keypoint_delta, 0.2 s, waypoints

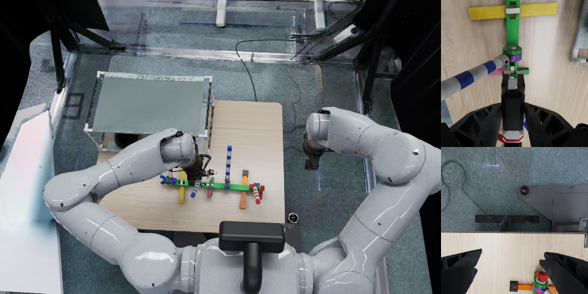R 304 1087 413, 1 100 -1, -6 0 -100, 64. L -68 1135 369, 26 97 -1, 6 -1 100, 20. Camera 1304, 0 92 38, 100 0 0

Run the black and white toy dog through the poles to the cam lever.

R500500500500500504500500495 L528499497502500485503500512
